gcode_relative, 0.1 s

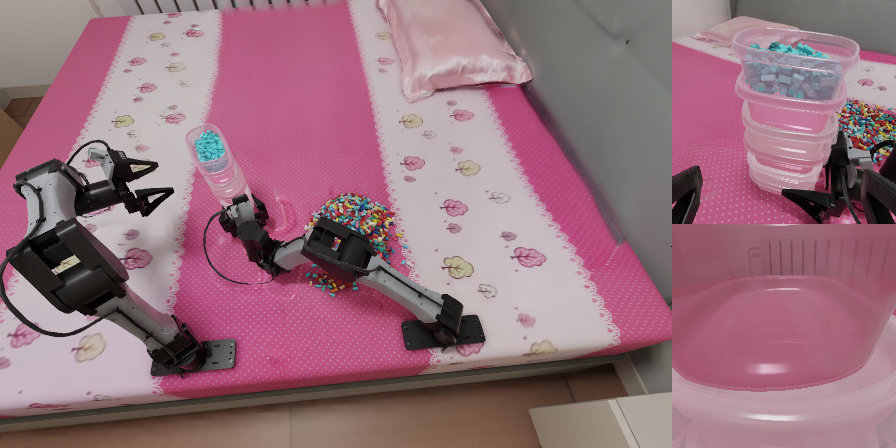R 408 210 145, 94 34 2, 34 -94 0, 85. L 353 340 337, 52 -82 -24, -85 -53 0, 97. Camera -183 -38 919, 53 -3 -85, -9 -100 -2

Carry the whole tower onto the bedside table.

T1 G91 G1 X2.0 Y-4.1 Z3.0 A0.0 B0.0 C0.0 S79.9
T2 G91 G1 X0.0 Y0.0 Z0.0 A0.0 B0.0 C0.0 S98.2
